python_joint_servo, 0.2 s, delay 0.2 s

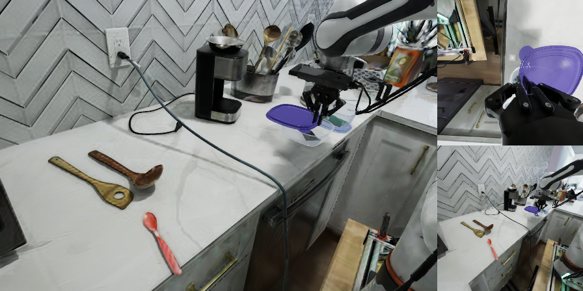R joints -5 -16 -37 -134 -11 120 59, 335 -328 96, -3 1 -100, 100 -9 -3, 13. Camera 157 518 471, 46 -71 -53, -81 -58 7
arm.servo_j([-0.088, -0.277, -0.654, -2.337, -0.190, 2.096, 1.027])
arm.gripper.move(0.013)

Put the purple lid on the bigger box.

arm.servo_j([-0.126, -0.246, -0.749, -2.338, -0.179, 2.149, 0.910])
arm.gripper.move(0.000)
